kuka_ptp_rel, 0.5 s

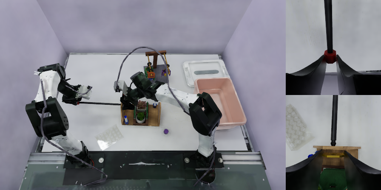R joints 47 109 82 -20 -34 -25, 267 105 123, -2 80 -60, 100 -3 -8, 41. L joints 16 97 82 -82 19 112, 282 362 125, -2 -35 -94, -100 7 0, 22. Camera -174 6 948, 52 0 -86, 0 -100 0

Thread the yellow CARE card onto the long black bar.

R: GRIP(0.0)
L: PTP_REL {A1 -0.04, A2 0.01, A3 -0.02, A4 -0.01, A5 -0.01, A6 -0.07}
L: GRIP(0.0)
